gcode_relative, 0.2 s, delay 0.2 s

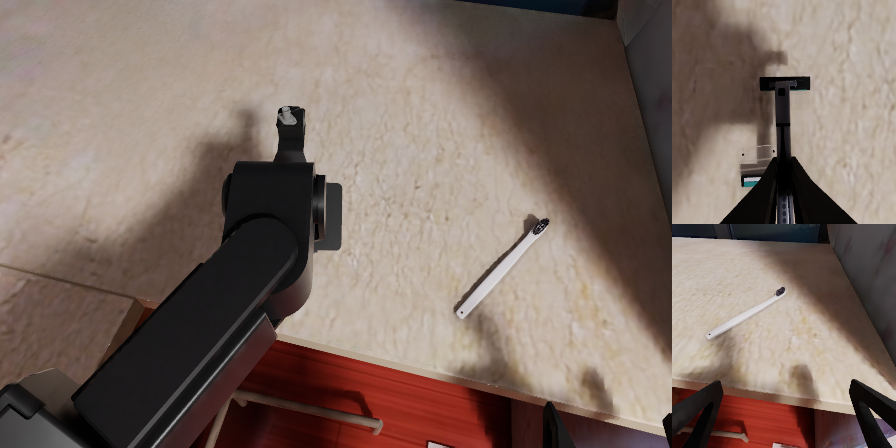R 447 -238 52, 94 -1 -33, -1 -100 3, 99. L 629 66 46, 45 5 -89, 8 -100 -1, 10. Camera 362 -8 456, 56 6 -83, 10 -100 -1

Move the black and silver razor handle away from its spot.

T2 G91 G1 X-3.1 Y-12.0 Z-17.1 A-0.2 B-0.4 C-0.3 S0.0
